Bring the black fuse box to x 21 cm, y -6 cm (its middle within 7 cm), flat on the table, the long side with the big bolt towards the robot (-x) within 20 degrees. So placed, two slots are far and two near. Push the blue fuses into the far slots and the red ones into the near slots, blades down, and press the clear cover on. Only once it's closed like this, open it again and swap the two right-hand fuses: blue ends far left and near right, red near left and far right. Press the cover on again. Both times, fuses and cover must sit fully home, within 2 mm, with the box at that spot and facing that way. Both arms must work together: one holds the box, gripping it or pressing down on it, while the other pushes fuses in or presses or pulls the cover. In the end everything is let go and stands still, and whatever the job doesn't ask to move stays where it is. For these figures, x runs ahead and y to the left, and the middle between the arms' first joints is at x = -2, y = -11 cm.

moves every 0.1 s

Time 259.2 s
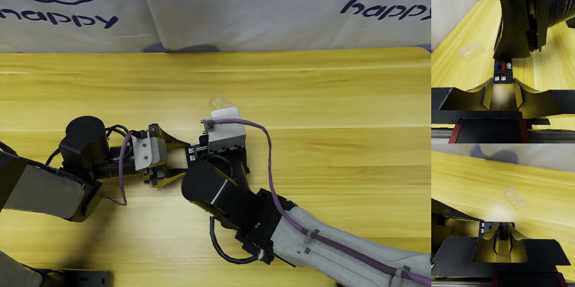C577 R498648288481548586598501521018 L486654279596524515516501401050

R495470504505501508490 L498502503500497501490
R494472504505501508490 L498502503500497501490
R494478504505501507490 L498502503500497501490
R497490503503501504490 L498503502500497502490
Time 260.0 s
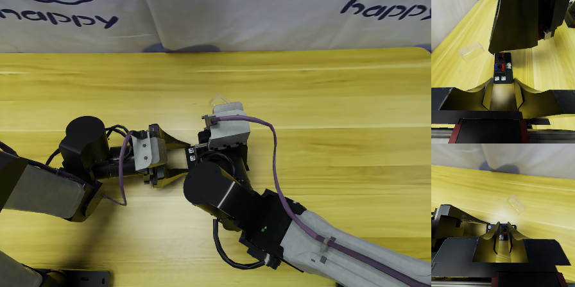C577 R496641289477543587597508521018 L486654279596524515516501401050

R501500502 L498503502500497502490
R502501501 L498503503500497502490
R503502501 L498503503500497501490
R503503501 L497502504500497501490
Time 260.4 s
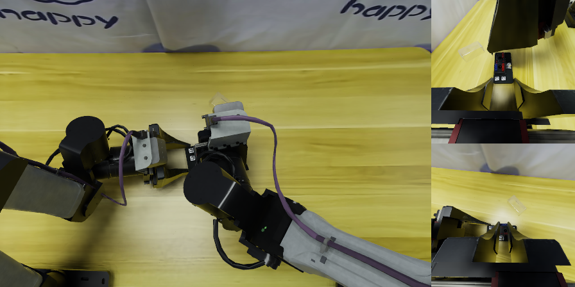C577 R496640289478542588597508521018 L486654279596524515516501401050

R502503500 L497502503500497501490
R502503500 L498503503500497502490
R502503500 L498503502500497501490
R501503500 L498502503500497501490
R501503500 L498502503500497501490
R501503500 L498503503500497502490
R501503500 L498503503500497502490
R501503500 L498502503500497501490
R502492518498502500490 L497502504500497501490
R503482536496503501490 L497502504500497501490
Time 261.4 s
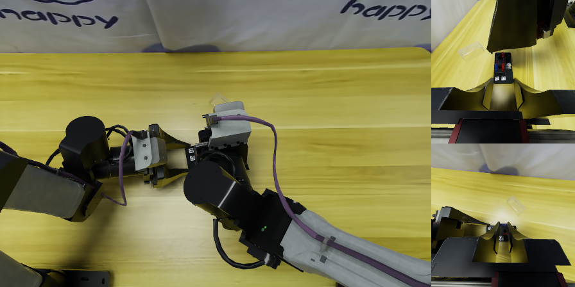C577 R497640291479543588598508519018 L486654279596524515516501401050

R506483544489502498490 L498502503500497501490
R508488544483499496490 L498502503500497501490
R510506522477494492490 L498503503500497502490
R513523501472491488490 L498503502500497502490
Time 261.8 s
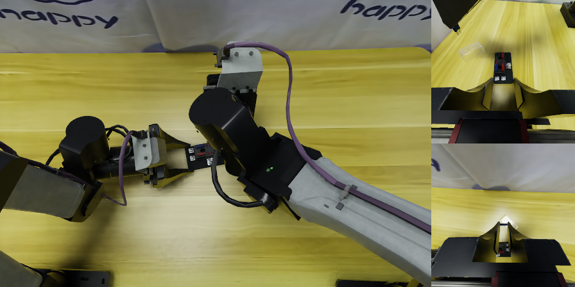C577 R500634307484551585599510512018 L486654279596524515516501401050

R516531484469489487490 L498503503500497501490
R517529477469489488490 L497502504500497501490
R519523474469490491490 L497502503500497501490
R519518471469490492490 L498503502500497502490
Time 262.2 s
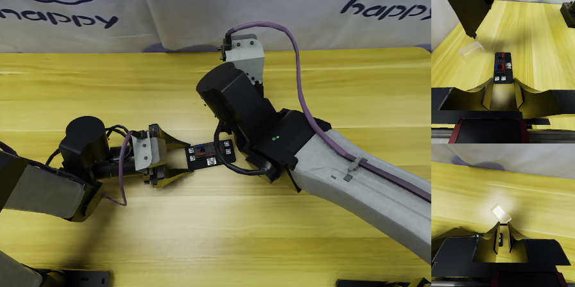C577 R506641303486573567599505516018 L486654279596524515516501401050

R519515468469491493490 L498503502500497502490
R520512465469492494490 L498503503500497501490
R519511464470493495490 L497502504500497501490
R519509464471494496490 L497502504500497501490
